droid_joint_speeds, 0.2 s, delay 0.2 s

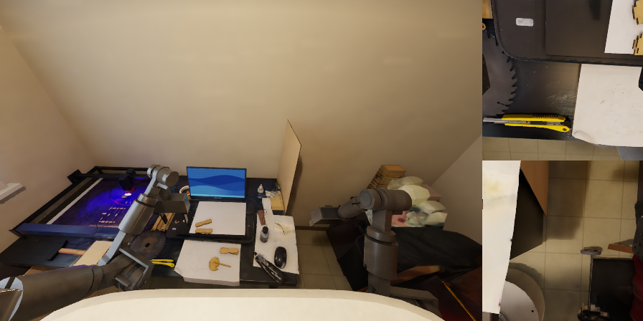R joints 126 -82 -86 -109 8 125 -1, 468 -366 181, 35 0 -94, -1 -100 0, 94. L joints -119 -95 114 -95 -9 124 -28, 515 327 133, -1 0 -100, 0 -100 0, 94. Torso joints 304. Base. Camera 57 0 828, 81 0 -58, 0 -100 0

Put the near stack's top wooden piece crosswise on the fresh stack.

[0.00, 0.00, 0.00, 0.00, 0.00, 0.00, 0.00, 0.00, -0.13, -0.24, 0.29, 0.41, -0.04, -0.25, -0.35, 0.00, 0.000, 0.000, 0.000, 0.00]
